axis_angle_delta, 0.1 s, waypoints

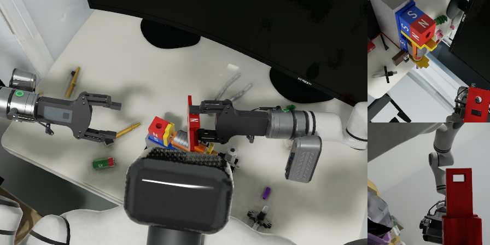R 273 -2 312, -11 99 6, 50 0 87, 44. L 257 158 306, 5 -97 -23, 66 -14 73, 55. Camera -44 -20 981, 42 5 -91, 13 -99 0

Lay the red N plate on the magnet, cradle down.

right position: 0.1 0.0 0.1; rotation: -0.30 -0.83 0.48 0.7; gripper: 0.0
left position: -0.2 -3.4 0.6; rotation: -0.78 -0.46 -0.42 6.0; gripper: 5.6
